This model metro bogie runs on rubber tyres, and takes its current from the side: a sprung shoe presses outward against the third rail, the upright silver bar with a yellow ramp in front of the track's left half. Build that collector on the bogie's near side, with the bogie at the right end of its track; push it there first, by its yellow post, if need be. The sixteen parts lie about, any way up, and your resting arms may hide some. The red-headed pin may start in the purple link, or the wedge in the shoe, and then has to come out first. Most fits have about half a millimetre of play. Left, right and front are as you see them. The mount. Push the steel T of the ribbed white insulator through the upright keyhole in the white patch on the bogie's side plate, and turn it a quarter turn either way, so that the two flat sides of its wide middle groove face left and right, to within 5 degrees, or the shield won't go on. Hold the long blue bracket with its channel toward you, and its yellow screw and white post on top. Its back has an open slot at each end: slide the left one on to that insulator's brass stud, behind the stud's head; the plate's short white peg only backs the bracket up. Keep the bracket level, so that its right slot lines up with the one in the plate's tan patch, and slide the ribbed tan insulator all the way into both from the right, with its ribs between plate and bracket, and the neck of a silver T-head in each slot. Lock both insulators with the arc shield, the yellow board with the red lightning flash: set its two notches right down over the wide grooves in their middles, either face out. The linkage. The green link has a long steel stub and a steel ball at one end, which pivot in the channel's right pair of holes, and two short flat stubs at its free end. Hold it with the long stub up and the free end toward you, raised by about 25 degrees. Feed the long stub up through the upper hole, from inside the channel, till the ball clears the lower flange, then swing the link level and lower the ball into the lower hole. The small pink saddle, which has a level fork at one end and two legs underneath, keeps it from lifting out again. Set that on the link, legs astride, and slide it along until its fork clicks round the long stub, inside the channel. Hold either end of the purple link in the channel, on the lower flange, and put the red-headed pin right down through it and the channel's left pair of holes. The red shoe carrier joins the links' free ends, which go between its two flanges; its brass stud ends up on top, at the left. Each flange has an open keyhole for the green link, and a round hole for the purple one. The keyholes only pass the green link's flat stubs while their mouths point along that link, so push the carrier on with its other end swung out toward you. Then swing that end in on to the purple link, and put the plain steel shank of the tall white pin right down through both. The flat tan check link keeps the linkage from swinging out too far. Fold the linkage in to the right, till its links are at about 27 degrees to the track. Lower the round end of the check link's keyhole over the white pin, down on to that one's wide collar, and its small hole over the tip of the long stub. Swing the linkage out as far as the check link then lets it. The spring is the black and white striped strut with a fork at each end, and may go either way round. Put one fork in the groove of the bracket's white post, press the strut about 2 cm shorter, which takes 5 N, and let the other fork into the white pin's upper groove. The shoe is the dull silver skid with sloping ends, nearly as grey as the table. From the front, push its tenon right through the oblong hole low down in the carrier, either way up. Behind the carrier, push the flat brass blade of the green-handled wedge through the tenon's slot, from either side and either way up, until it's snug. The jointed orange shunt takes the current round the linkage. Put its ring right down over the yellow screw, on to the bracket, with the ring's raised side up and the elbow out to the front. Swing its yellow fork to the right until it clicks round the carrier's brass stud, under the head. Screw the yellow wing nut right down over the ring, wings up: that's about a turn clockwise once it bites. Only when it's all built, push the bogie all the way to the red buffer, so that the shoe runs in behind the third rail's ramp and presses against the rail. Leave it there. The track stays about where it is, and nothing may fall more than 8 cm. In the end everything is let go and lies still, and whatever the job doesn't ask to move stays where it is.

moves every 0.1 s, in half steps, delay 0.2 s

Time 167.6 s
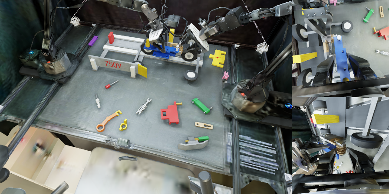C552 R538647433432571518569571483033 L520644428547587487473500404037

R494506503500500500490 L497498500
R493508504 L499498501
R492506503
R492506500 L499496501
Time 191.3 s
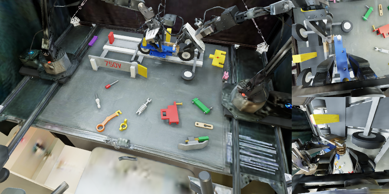C552 R534647434430570515567571480033 L516644429546588487474499404037

R484496493500494500490 L498498493499502499490
R486492495497496503490 L496494493
R486488495497498506490 L496490496496500499490
R487490502499500504490 L499494501499500499490
R489494506501502501490 L500496506501500499490
R490496510504504501490 L502496510504498498490
R489492506503502503490 L500496506501500499490
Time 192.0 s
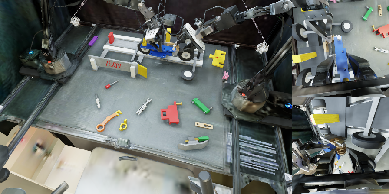C552 R534647434430570515567571480033 L516643429546587486474498404037

R489494503500500503490 L501494499
R490492502 L500494497
R489490500 L501492499
R489490500 L501494499
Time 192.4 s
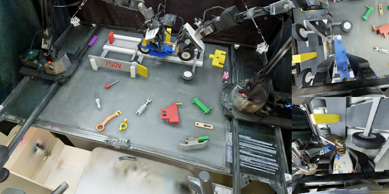C552 R533647434431570515568571481033 L516644429546588487474499404037

R490490502 L501492499
R489490500 L500494500
R489490500 L501492499
R490490502 L501492499
R490490502 L501494499
R489490500 L501494499
R490490502 L501494499
R490490502 L500494500
R490490502 L500494500
R489490500 L500494500
R489490503 L501494499
R487490502 L501494499
R489490500 L500494500
R490490502 L501492499
R490490502 L501494499
R494492497501502501490 L501494499
R498494493503502500490 L501492499
R501494493 L501494499
R504496490504502498490 L500494500500500494490
R504498490504502496490 L499498504
R501500496 L499498504501500493490
R497502503 L496498504501500493490
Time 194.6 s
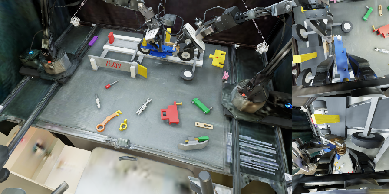C552 R534646434432571518568571481033 L517643429548587486474499404037

L497496506503500494490
L496498504
L496500504
L496498504
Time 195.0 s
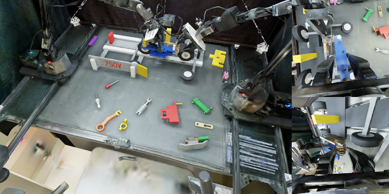C552 R534646434432571519568570481033 L517644429550586487474501404037

L497496506
L496498504
L497498506
L496498504
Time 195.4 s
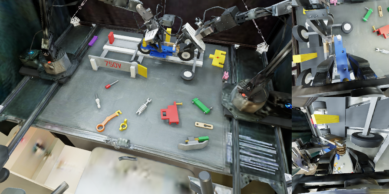C552 R534647434432571519569570481033 L516644429550586487474501404037

L497498506
L497498503
L497496506
L496498504
L496498504
L497496503
L497498506
L497498503
L497496503
L499496504
L497498506
L499496504
L497498503
L499498504
L499496504
L499498504
L499496504
L497496503500500497490
L494496506
L496494504500500494490
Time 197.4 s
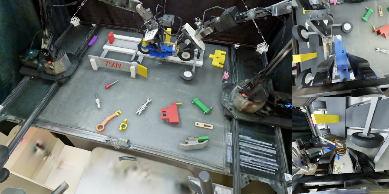C552 R534647434432571519569570482033 L516644429550586487474501404037

L496492507497500494490
L496494504
L496496504
R504502501 L493498504
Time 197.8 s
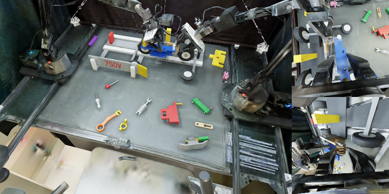C552 R533647434432571519569570481033 L517643429553584486473500404037

R504502501 L493498504
L493496504
L493496504
L493498504
L492498506
L493496507
L493496507
L493496504
L493498504
L493496507
L493498504
L493498507
L493496504
L493498504
L493498504
L493498507
L493498507
L493498504
L492498506
L492498506
L493498504
L494498506
L492498506
L493498504
L493496504
L492500506
L493496507
L493498507
L493498504
L493498504
L493496507
L493500504
L492500506
R497500503 L493500507
R496500504 L493500507503500500490
R494502506503500500490 L492500509
R494504503 L493500504
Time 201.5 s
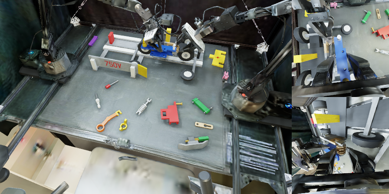C552 R533647434432571518569570482033 L517643429553583486473501404037

R494502500 L492502503
R493502496497500500490 L492500500500500503490
R494502500 L493498502
R493502502 L493498504
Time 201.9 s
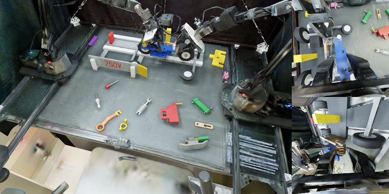C552 R533647434432571519569570482033 L517643429554583486474501404037

R492502503501500499490 L493500507
R493502507 L495500509501500501490
R492500506 L496498510
R490498504 L496494504
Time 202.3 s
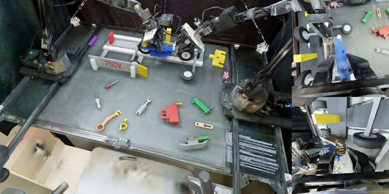C552 R533647434432571519569570482033 L516643429553583486473501404037

R490500502 L496498504
R490500499 L494498503
R492500500 L494498503
R493500502 L496496504
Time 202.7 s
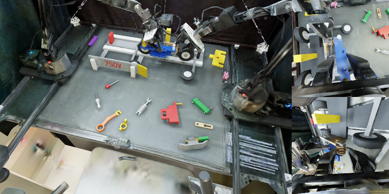C552 R532647434433571519569570482033 L516643429553584486474501404037

R494500500 L496498504
R496498502 L496500504
R494498500 L496498504
R494498500 L494500506
R496498502 L496498504
L496496504
R494498500 L494498503
R496498502 L496498504
R496498502 L496496504
R494498500 L494498506
R494498500 L494498503
R494498500 L496498504
R496498502 L496498504
R496498502 L496496504
R496498502 L496496504
R492498500 L494496503
R489500497496498502490 L493496499
R487500499499498501490 L494498503
R487500502500498500490 L494500503
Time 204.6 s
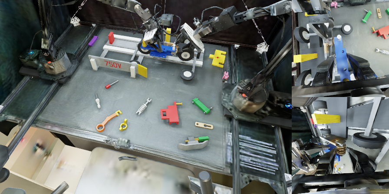C552 R532647434433571519569570482033 L516643429553584486474501404037

R489500506500500500490 L494500506
R489498509501502501490 L496498507
R487498505 L494498506
R487498505 L494498506
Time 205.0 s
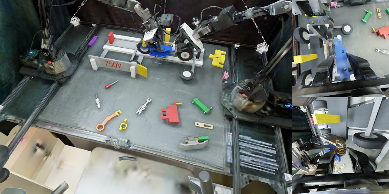C552 R531647434432571519569570482033 L516643429553584486474501404037

R487500502500498500490 L493498504
R487500499 L492500500
R487500499 L492500503
R486498500 L492496503
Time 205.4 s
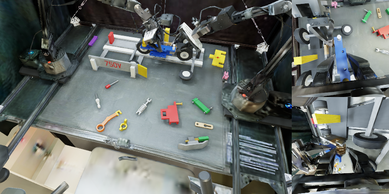C552 R530647435432571519569570482033 L516643429553584486474501404037

R490500502 L494498506
R493500504500502500490 L496500507
R494500503 L494500506
R496498502 L496498504
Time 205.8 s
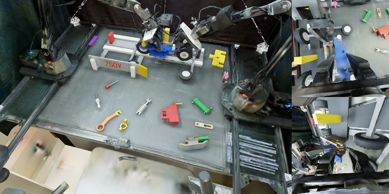C552 R529647435432571519569570482033 L516643429553584487474501404037

L496498504
R499500501 L496498504
R499498501 L494498503
L494498506
L496498504
L496498504
L496498504
L496498504
L494498503
L497496506
L496498504
L496500504
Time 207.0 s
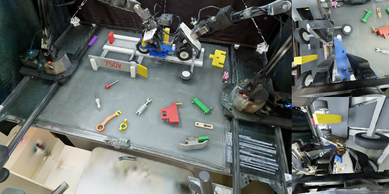C552 R529647435433571519569570482033 L516643429553584486473501404037

L496498504
L496498504
L496498504
L496498504
L496500504
L497496503
L496500504
L497498503
hold
L497498503
R497500503 L497498506
R494500506 L495498509
R493500504 L493498507
R490502504 L494500506
R490500502 L494500503
R489498500499498501490 L493498502
R489498503 L493498504
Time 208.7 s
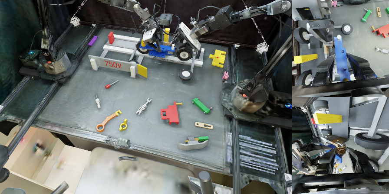C552 R528647435433571519569570482033 L515643429553584486473501404037

R489500503 L496500504
R490500504501500499490 L497500506
R490502507 L496502507
R489500506 L496498507
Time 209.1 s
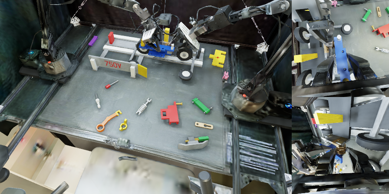C552 R527647435432571519569570481033 L514643429553584486473501404037

R489498506500502503490 L494498506
R492498503500500503490 L497498506
R493500499500498500490 L496502502
R494500500 L499500504
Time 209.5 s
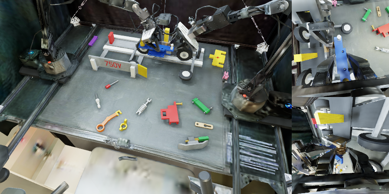C552 R526647436432571519569570481033 L514643430553584486473501404037

R496500502 L499500504
R496500502 L499498504
L499498504
hold
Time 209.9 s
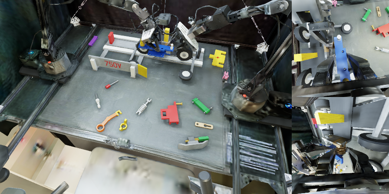C552 R526647436433571519569570482033 L514643430553584486473501404037

L499498504
hold
L500498506
L499500504
L499500504
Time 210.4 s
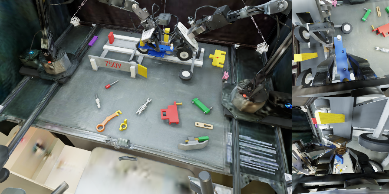C552 R525647436432571519569570482033 L514643430553584486473501404037

L499500504
L499500504
L499498504
L499498504
L499500504
hold
L499500504
hold
L499498504
L499500504
hold
R499498499 L499498501
R498500496499500501490 L499498499499500501490
R497500497 L499500501
R499502501501500499490
R499500501500502500490 L502498504500500500490
R500500503 L502498507
R499498504 L500498503
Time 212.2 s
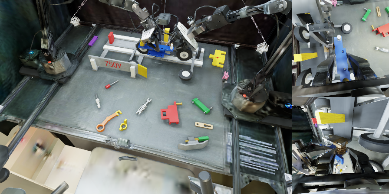C552 R525647436432571519569570483033 L514643430553584486473501404037

L500500503
R499502499
R496502496500500500490 L499500499
R496498499
R496498499499500501490 L500498500
R497498500 L500498503
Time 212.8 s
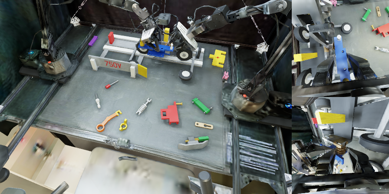C552 R525647436432571519569570483033 L514643430553584486473501404037

R500502503500502500490 L500502506
R499500501 L500500503
R500502500
hold
hold
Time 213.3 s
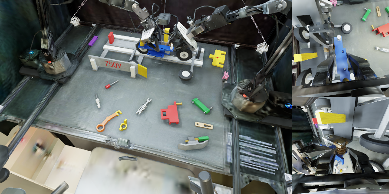C552 R524647436432571519569570483033 L513643430553584486473501404037

hold
hold
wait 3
R506500503499502499514
R509500508500504500506
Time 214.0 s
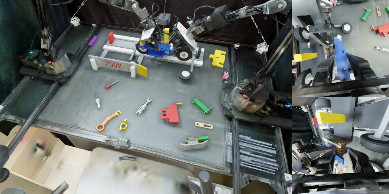C552 R524647436432571519569571482033 L513643430552584486473501404037

R518488501
R527480492
R535472489
R536472488
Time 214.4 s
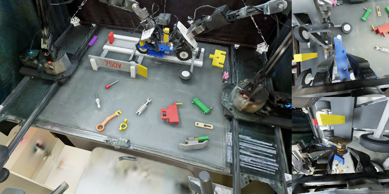C552 R526645436432571521568571481038 L513643430552584486473501404037

R535474489
R532478489
R515488493499496499500
R501498493
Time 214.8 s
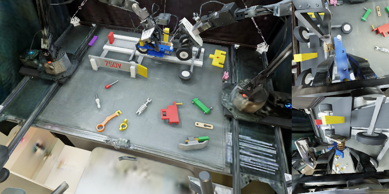C552 R531640435432570521568571482038 L513643430552584486473501404037

R498502496
hold
hold
hold
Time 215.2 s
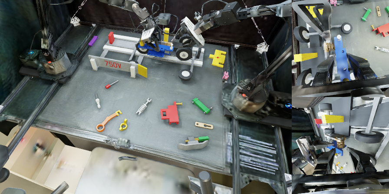C552 R531640434432571520568571482038 L513643430552584486473501404037

hold
hold
hold
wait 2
R497496500
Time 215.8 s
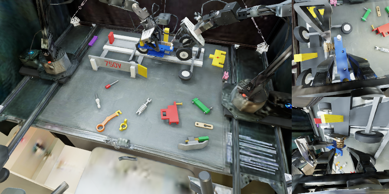C552 R531640434432571519569570482038 L513643430552584486473501404037

hold
hold
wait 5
L500500500500500500524
L499500499500500500524
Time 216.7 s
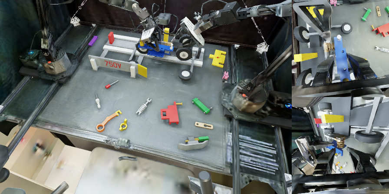C552 R531640434432571519569570482038 L513643430552584486473501404037

L491492497500500500516
L483484489
L476474488
L469470489
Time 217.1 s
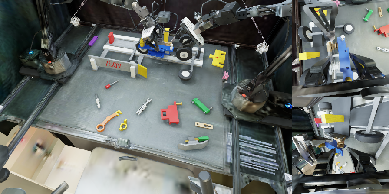C552 R531640434432571519569570482038 L514641433554583488474502403059

L467476485497502506500
L468482481497504506500
L475496479497504506500
L482506478
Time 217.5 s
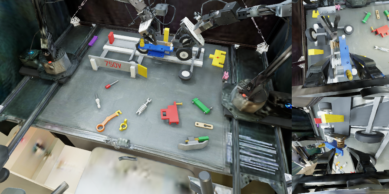C552 R531640434432571519569570482038 L510633435555583488475503403059

L485514475497504506500
L488516475497504506500
L488516475497504506500
L488516475497502506500
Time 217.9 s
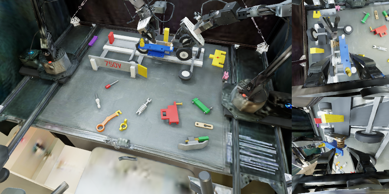C552 R531640434432571519569570482038 L510633435555583488475503403059

L488516475497504506500
L488514475497504506500
L488514475496504504500
L488514475496502504500
L488514475497504506500
L488516475497504506500
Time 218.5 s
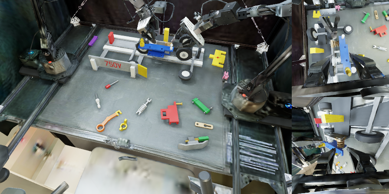C552 R531640434432571519569570482038 L510633435555583488475503403059

L490516476497504506500
L489512473499504504500
L490516476497504506500
L490514476497504506500
R494468506502498504500 L483504445497506506486
R487434507503496506500 L480492417496510507486
R489390509503496506500 L470466392497508509492
R493368504 L465448381499506510500
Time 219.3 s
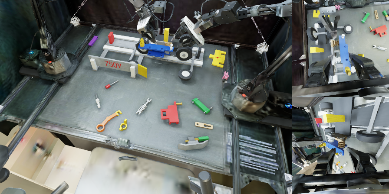C552 R530635434431570519568571483038 L509631432554583488475502403047

R492386506498496490500 L451464401503494511500
R485410510494496480500 L440484418506482514500
R465452511489492465500 L424526447512470517500
R449488513488492455500 L410560461516462521500
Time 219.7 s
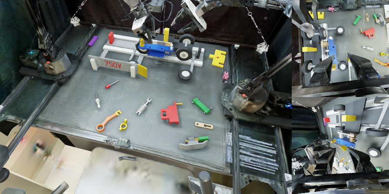C552 R528615435433572516570569481038 L502623419551585492482501402046

R430534516484490441500 L410568475520460516500
R414562521484490432500 L416562484523460508500
R413586522493500429500 L423548491524462498500
R420598520503508431500 L428544495525466491500
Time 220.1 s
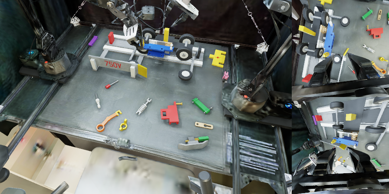C552 R514620439464593504591536478038 L488630416546587517516510402046

R451590514506506453500 L438534490524470481500
R479582508504502473500 L445526491521474475500
R497544511503502489500 L453518486516482468500
R500518514 L459512483513486463500
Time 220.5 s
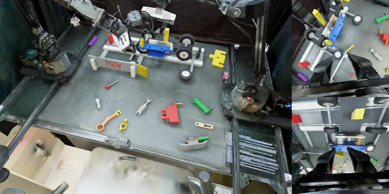C552 R505635439490599504597511477038 L481632417551579534540514409046

R500502508 L465508475509494459500
R502496507 L470506468506500459500
R503496506 L481502482505502474500
R502496507 L492496500505502489500
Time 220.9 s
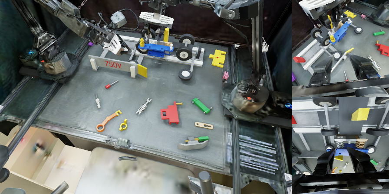C552 R505637440492600504597509477038 L476630414567562542552501415046

R502494507 L493504504507500498500
R500494506 L492514503506500503500
R502494507 L489522497506502506500
R503494506 L490522496506502506500
